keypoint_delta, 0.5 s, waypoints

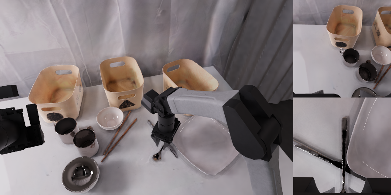R 56 672 394, 8 99 14, 87 0 -49, 26. L -322 455 286, -20 65 73, 97 0 26, 74. Camera 703, 0 72 70, 100 0 0

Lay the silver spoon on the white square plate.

R505518503500499499501499499 L500500500
